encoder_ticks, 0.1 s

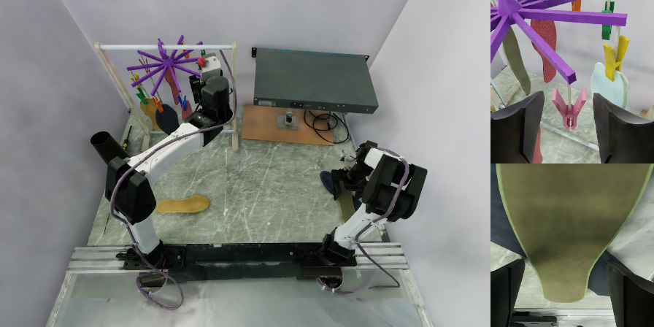R joints -26 103 59 -48 0 -25, 230 -434 17, -1 0 -100, -2 -100 0, 82. L joints -37 105 95 10 -60 0, 490 129 358, 92 40 0, 40 -92 1, 49. Camera -123 6 856, 52 -3 -85, -2 -100 2
1754,3214,2722,1507,2051,1766,82,1633,3242,3128,2161,1364,2046,49

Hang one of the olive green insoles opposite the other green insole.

1750,3217,2707,1517,2046,1770,83,1637,3251,3136,2151,1375,2046,50
